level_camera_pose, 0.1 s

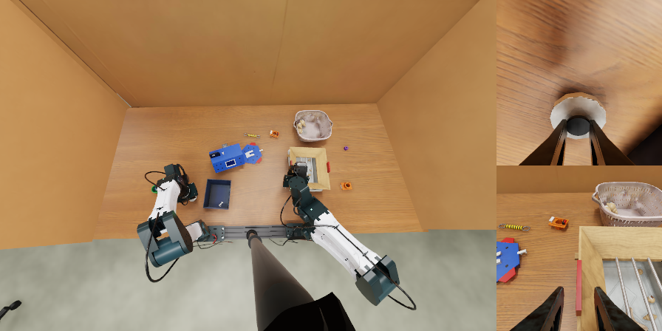R 208 744 261, 4 44 89, 100 -2 -4, 27. L -289 863 152, 2 100 -2, 92 -1 38, 19. Camera 896, 0 94 35, 100 0 0
R552686315504544589600498496027 L428716288502600498592499538019

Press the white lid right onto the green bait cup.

R552684315506543590600498495029 L428716288502600498592499538000
